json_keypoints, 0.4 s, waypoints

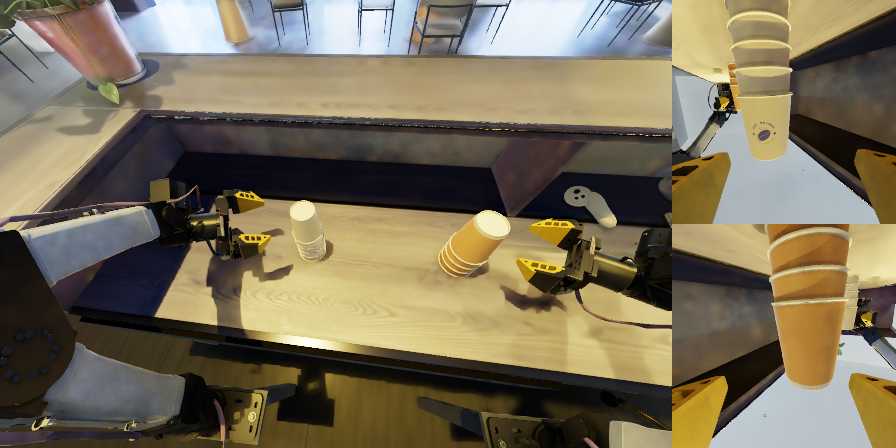R 326 -310 141, 54 82 -22, -83 56 3, 94. L 355 254 148, 37 -90 -24, 93 38 1, 94. Camera 81 50 567, 54 7 -84, 8 -100 -4
{"right": {"points": [262.1, -407.9, 167.8, 373.9, -341.8, 139.7, 278.9, -278.4, 143.3]}, "left": {"points": [310.5, 362.2, 177.0, 407.6, 275.9, 149.1, 301.6, 232.9, 147.6]}}

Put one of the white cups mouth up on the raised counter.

{"right": {"points": [315.6, -341.7, 145.2, 404.3, -244.3, 127.3, 294.8, -211.4, 129.0]}, "left": {"points": [346.5, 282.6, 150.2, 414.5, 169.8, 132.2, 300.6, 158.7, 135.1]}}
